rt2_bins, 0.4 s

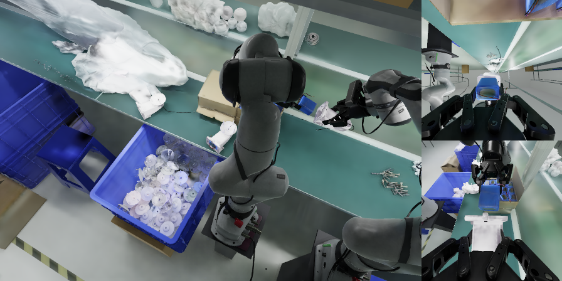R 469 32 657, 1 61 -79, 100 0 1, 64. L 475 155 680, -3 -97 -24, 100 -4 3, 58. Camera -329 188 1528, 46 23 -86, 45 -89 0

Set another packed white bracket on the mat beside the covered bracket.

0 128 128 127 128 128 128 186 128 121 127 127 129 131 206
